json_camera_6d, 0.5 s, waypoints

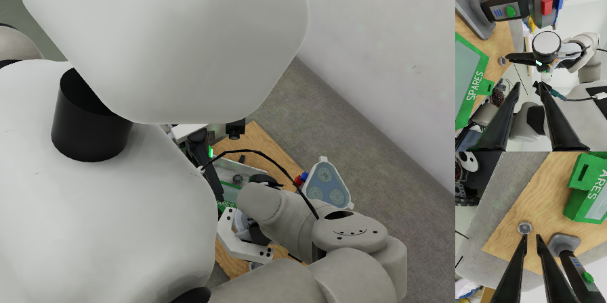R 48 155 822, 0 56 83, 22 -81 54, 11. L -15 60 809, 48 80 -35, 0 -40 -92, 31. Camera 819, 0 -56 -83
{"right": {"position": [0.048, 0.155, 0.822], "rotation": [-0.975, -0.184, 0.126, 0.223, -0.811, 0.541], "gripper": 0.011}, "left": {"position": [-0.015, 0.060, 0.809], "rotation": [0.877, -0.440, 0.193, 0.001, -0.401, -0.916], "gripper": 0.031}}

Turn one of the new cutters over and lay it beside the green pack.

{"right": {"position": [0.020, 0.185, 0.789], "rotation": [-0.975, -0.182, 0.127, 0.222, -0.805, 0.550], "gripper": 0.010}, "left": {"position": [-0.015, 0.060, 0.809], "rotation": [0.877, -0.440, 0.193, 0.001, -0.400, -0.917], "gripper": 0.030}}
